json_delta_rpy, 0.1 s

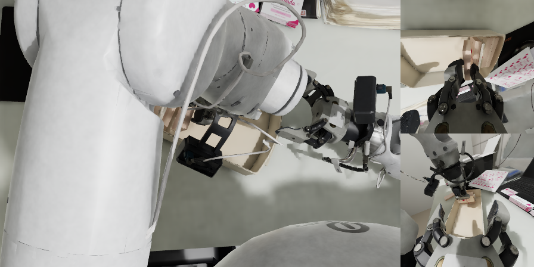R 329 -86 160, 33 94 3, 92 -31 -22, 105. L 341 52 90, 8 18 -98, 38 90 20, 13. Camera 146 206 876, 18 -20 -96, -5 -98 20

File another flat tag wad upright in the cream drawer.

{"right": {"grip": 0.88}, "left": {"position": {"x": 0.8, "y": 2.7, "z": -7.0}, "grip": 0.05}}
